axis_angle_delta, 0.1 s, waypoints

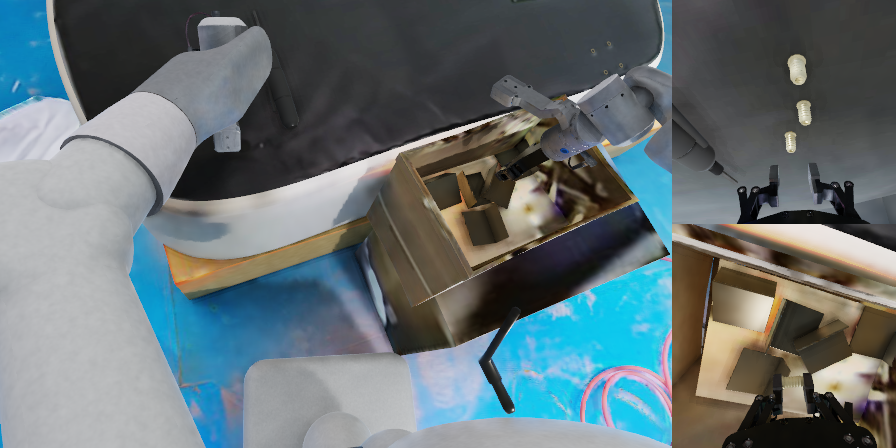R 497 -296 823, 16 2 -99, 61 -79 8, 19. L 706 255 860, 66 11 -74, -13 99 3, 28. Camera 154 193 1486, 33 -19 -92, -8 -98 17

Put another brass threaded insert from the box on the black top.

right position: 2.7 7.8 3.0; rotation: 0.33 -0.49 -0.81 16.5; gripper: 0.0
left position: 0.0 0.0 0.0; rotation: -0.65 0.76 0.11 0.6; gripper: 2.8
